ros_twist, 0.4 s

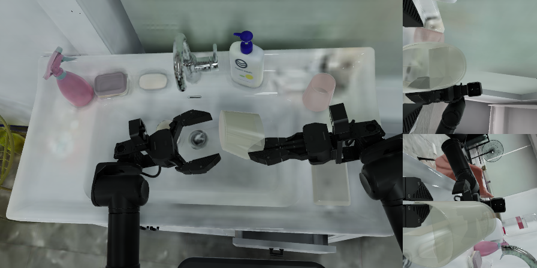R 392 -7 90, -11 97 -20, 97 6 -25, 4. L 433 70 116, 24 -97 6, -96 -23 14, 108. Camera 153 5 866, 35 14 -93, 5 -99 -14

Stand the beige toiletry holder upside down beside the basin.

right_twist: {linear: {x: 0.000, y: 0.000, z: 0.000}, angular: {x: 0.00, y: 0.00, z: 0.00}}
right_gripper: {position: 0.000}
left_twist: {linear: {x: 0.018, y: -0.085, z: 0.002}, angular: {x: 0.00, y: 0.00, z: 0.00}}
left_gripper: {position: 0.108}
